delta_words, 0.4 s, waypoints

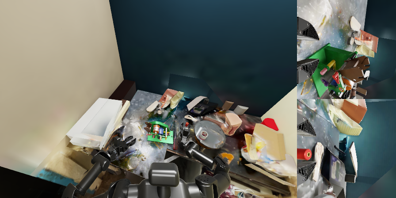R 406 1110 703, 35 12 93, 94 -5 -35, 51. L -147 1047 512, 64 32 70, 77 -22 -60, 37. Camera 1192, 0 71 70, 100 0 0

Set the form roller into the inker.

R right 8 down 43 near 15 tipnear 6 cw 5 tipleft 5 open 1 L right 0 tipaway 0 open 1
